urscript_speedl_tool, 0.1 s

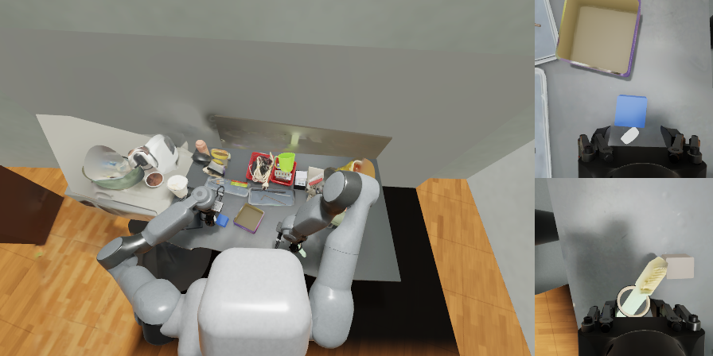R 170 1236 234, 17 98 -6, 34 0 94, 47. L -231 1209 367, 6 100 3, -28 5 -96, 73. Camera 1295, 2 90 44, 100 -2 0

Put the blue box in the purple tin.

speedl(in_tool([0.000, 0.000, 0.000, 0.00, 0.00, 0.00]), a=5) # right
rq_move(249) # right
speedl(in_tool([0.003, -0.012, 0.013, -0.06, -0.08, 0.09]), a=5) # left
rq_move(48) # left
